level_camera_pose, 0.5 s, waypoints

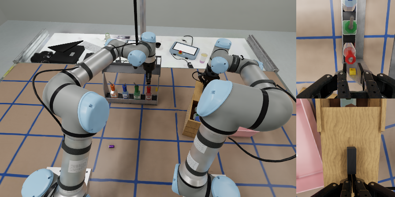R 387 753 718, -1 100 0, -95 -1 31, 4. L 14 728 732, 1 100 -1, 6 1 100, 26. Camera 949, 1 78 63, 100 -1 0
R597688430499600500405499531004 L504682433501600499506501600026

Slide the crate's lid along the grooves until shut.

R593688419499600500405499531004
